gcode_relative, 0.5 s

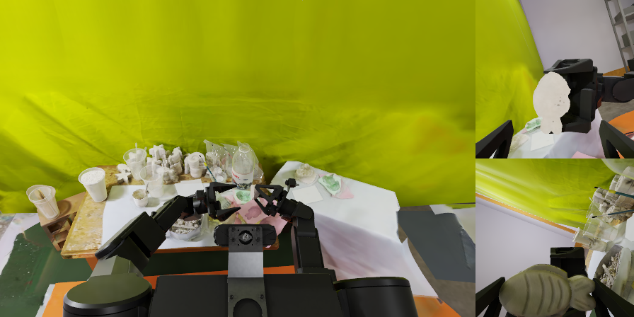R 514 -82 192, 45 87 20, 34 3 -94, 77. L 502 -8 181, 1 -94 34, -93 -13 -33, 77. Camera -175 36 961, 74 -5 -67, -4 -100 3

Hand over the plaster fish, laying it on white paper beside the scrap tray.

T1 G91 G1 X-0.1 Y0.3 Z0.3 A0.0 B0.0 C0.0 S65.9
T2 G91 G1 X0.2 Y-1.0 Z0.9 A0.0 B0.0 C0.0 S76.8
